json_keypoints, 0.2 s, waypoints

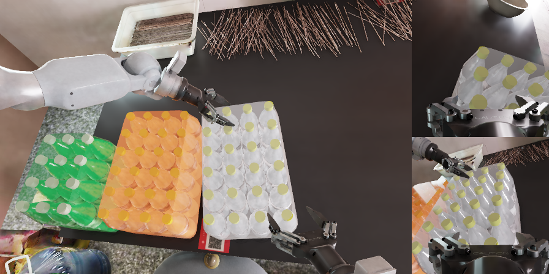R 268 -264 245, 72 42 -56, 27 -90 -33, 100. L 549 -115 216, -8 -75 -66, -92 -20 34, 101. Camera 154 -211 858, 43 23 -87, 11 -97 -21
{"right": {"points": [182.2, -313.7, 312.3, 252.0, -209.4, 264.9, 284.3, -317.8, 225.5]}, "left": {"points": [559.0, -25.3, 295.2, 493.6, -127.0, 236.8, 604.9, -103.1, 195.7]}}

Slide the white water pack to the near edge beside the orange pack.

{"right": {"points": [180.1, -314.0, 302.1, 249.7, -208.8, 255.7, 282.4, -318.0, 215.1]}, "left": {"points": [556.1, -25.8, 295.1, 490.6, -127.6, 236.9, 601.8, -103.6, 195.6]}}
